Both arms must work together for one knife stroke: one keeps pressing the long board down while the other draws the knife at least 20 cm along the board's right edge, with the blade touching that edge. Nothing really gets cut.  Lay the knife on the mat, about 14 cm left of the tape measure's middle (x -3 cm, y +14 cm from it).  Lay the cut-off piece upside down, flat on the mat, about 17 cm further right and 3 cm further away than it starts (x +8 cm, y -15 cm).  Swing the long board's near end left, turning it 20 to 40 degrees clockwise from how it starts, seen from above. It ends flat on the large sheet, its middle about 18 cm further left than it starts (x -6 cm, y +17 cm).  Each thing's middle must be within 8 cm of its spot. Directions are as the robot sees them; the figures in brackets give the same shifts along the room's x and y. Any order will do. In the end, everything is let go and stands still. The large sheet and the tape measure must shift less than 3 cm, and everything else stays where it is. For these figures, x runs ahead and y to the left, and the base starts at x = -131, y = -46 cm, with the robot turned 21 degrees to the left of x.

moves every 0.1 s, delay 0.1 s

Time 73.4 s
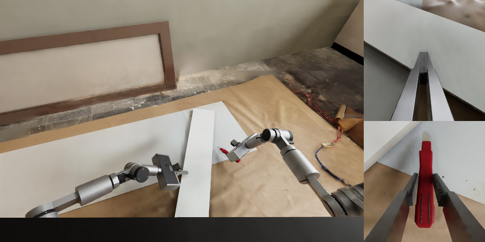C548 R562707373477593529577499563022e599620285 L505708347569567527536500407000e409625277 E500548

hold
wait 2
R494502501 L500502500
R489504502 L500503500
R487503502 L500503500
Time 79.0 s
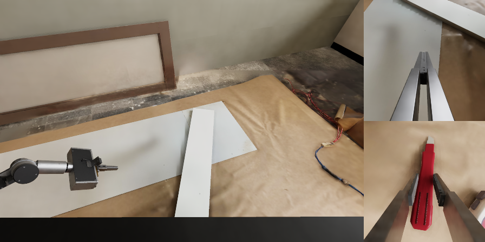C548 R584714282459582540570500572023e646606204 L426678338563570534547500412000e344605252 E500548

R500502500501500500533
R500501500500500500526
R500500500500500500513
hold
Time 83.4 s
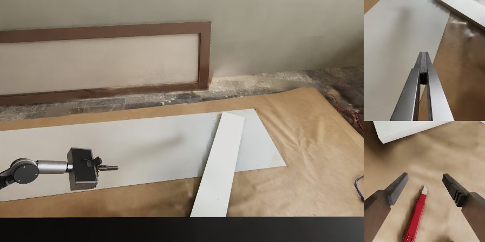C548 R583698283458581541570499572054e649599200 L427678338563570534547500412000e344605252 E500548

B499500520
B499500519
B499501519
B499501519
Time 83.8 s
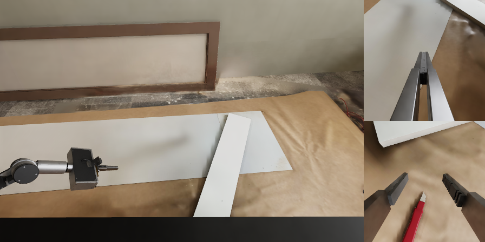C548 R583698283458581541570499572054e649599200 L427678338563570534547500412000e344605252 E500548

B499501520
B499500520
B499500520
B499500520
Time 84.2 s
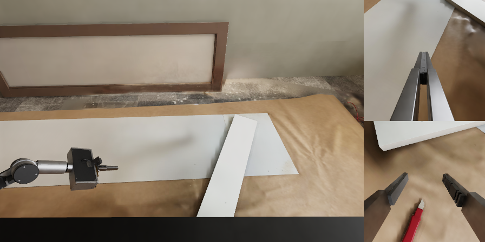C548 R583698283458581541570499572054e649599200 L427678338563570534547500412000e344605252 E500548

B499501519
B499501519
B499500519
B499500520
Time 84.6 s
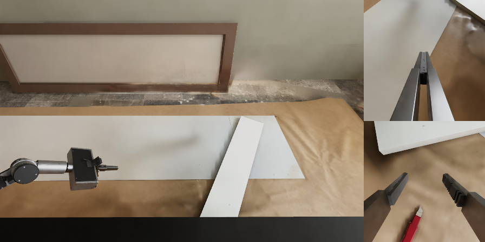C548 R583698283458581541570499572054e649599200 L427678338563570534547500412000e344605252 E500548

B499501520
B499501520
B499501520
B499501519
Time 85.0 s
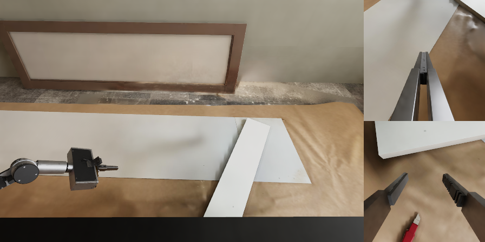C548 R583698283458581541570499572054e649599200 L427678338563570534547500412000e344605252 E500548

B499501519
B499501520
B499500520
B499500514
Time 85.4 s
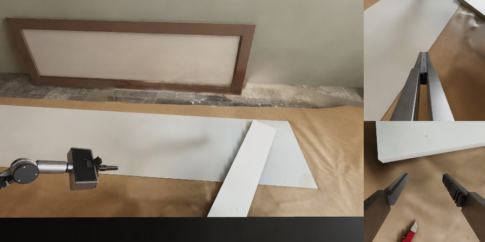C548 R583698283458581541570499572054e649599199 L427678338563570534547500412000e344605252 E500548

B499501508
hold
hold
hold
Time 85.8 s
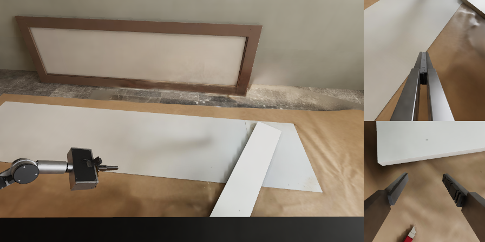C548 R583698283458581541570499572054e649599200 L427678338563570534547500412000e344605252 E500548

hold
R504500507500501500460
R508501514499502500460
R516502529500504500460
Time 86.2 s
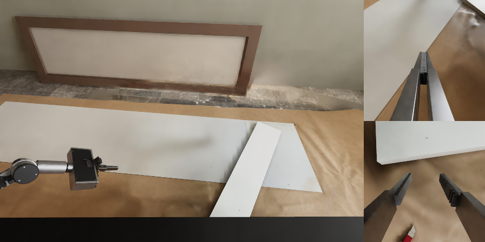C548 R584699285459581541571500571031e649600202 L427678338563570534547500412000e344605252 E500548

R523503540500505500469
R528504550500507500482
R529504553501507500495
R522507548501506500500
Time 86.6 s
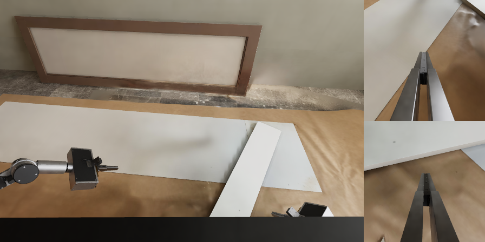C548 R595701302463582544576500565000e649605209 L427678338563570534547500412000e344605252 E500548

R515511538500505500500
R501518526
R491524518
R487522514
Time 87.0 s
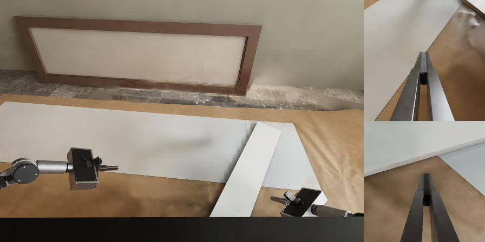C548 R599707316466582546580499560000e644614218 L427678338563570534547500412000e344605252 E500548

R485519512
R486511509
R487504508
R489501507
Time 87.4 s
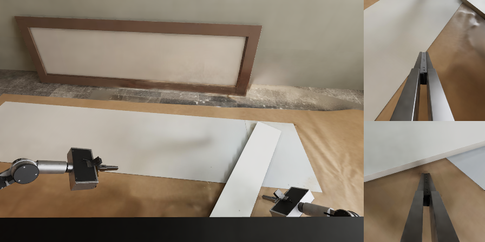C548 R593713321466581547580499560000e638620223 L427678338563570534547500412000e344605252 E500548

R489500507
R485500507
R481501506500498500500
R477500506
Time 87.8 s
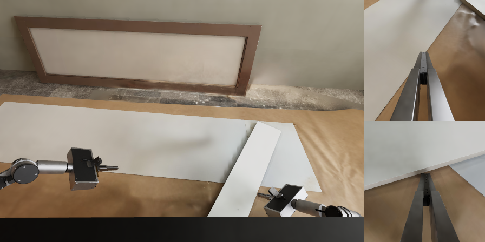C548 R589714323466582546580499560000e635622225 L427678338563570534547500412000e344605252 E500548

R477499507500498501500
R477500506501497501500
R477500506501497500500
R477500506500497500500
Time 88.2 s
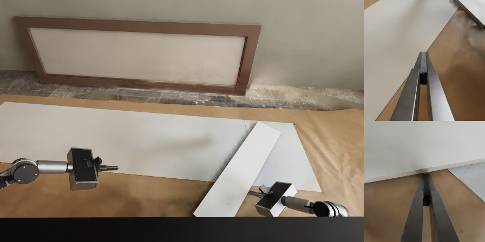C548 R579714326464582545577499563000e631626228 L427678338563570534547500412000e344605252 E500548

R477500506
R477500506500498501500
R477499506501497501500
R476499506501497500500
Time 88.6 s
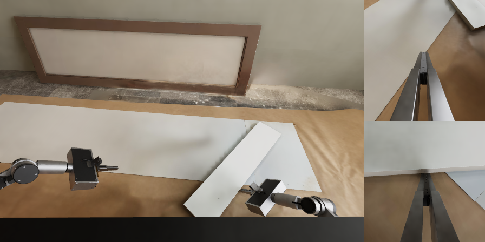C548 R568714328461581544575500566000e625629232 L427678338563570534547500412000e344605252 E500548

R477500505500497500500
R476500506
R477499506500498501500
R477499505501497501500
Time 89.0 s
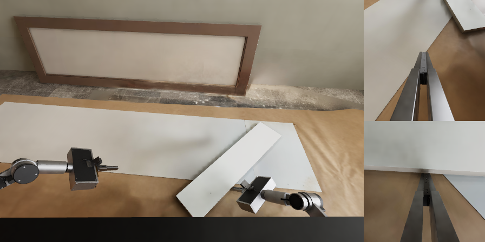C548 R559714331460581542572500569000e620631236 L427678338563570534547500412000e344605252 E500548

R477500505501497500500
R476500505500497500500
R476499505
R477499504500498501500
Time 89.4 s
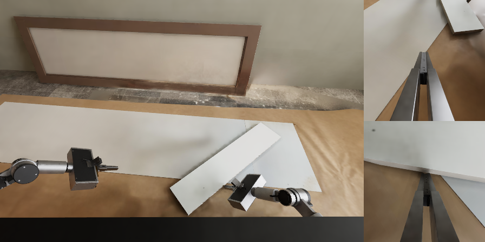C548 R549714332458581541569500572000e614633240 L427678338563570534547500412000e344605252 E500548

R477500505501497501500
R477500505501497500500
R475499505
R475499505500498501500
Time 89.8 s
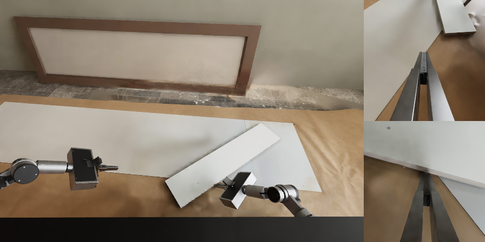C548 R539715334456581540567499574000e608634244 L427678338563570534547500412000e344605252 E500548

R477499504500497501500
R477499504500497500500
R476499504501497500500
R477500504
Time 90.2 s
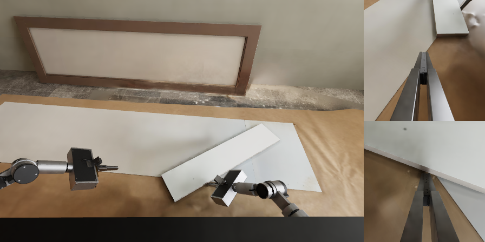C548 R531715335454580538564500577000e603635247 L427678338563570534547500412000e344605252 E500548

R476500504500498501500
R487494500
R497488496
R509479499
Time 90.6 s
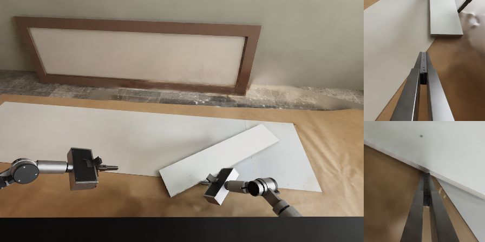C548 R523712336452579538562500579000e599635250 L427678338563570534547500412000e344605252 E500548

R518472503
R522466508
R525464511
R519472510
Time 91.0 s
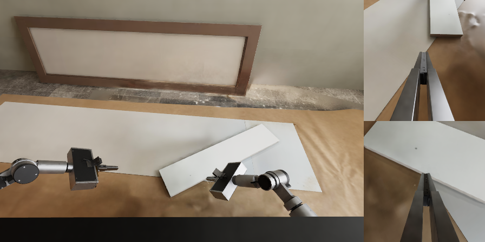C548 R530700338452580537562500579000e605634249 L427678338563570534547500412000e344605252 E500548

R512483506
R505492503
R503500500
hold
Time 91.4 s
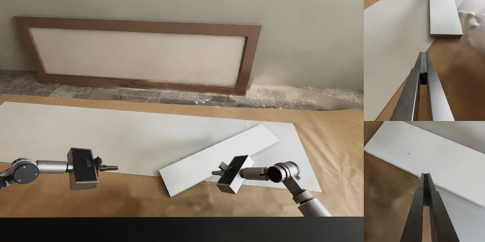C548 R534693340452579538562500578000e609633251 L427678338563570534547500412000e344605252 E500548

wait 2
B504498501
B508495501
B512493500
B515491500
B515490500
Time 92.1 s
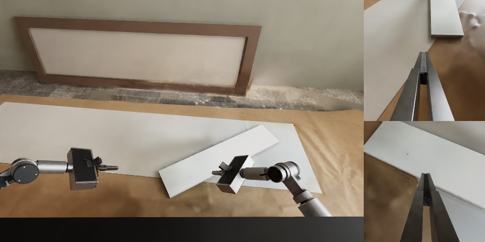C548 R534693340452579538562500578000e609633251 L427678338563570534547500412000e344605252 E500548

B516490500
B515490500
B516490500
B516490500
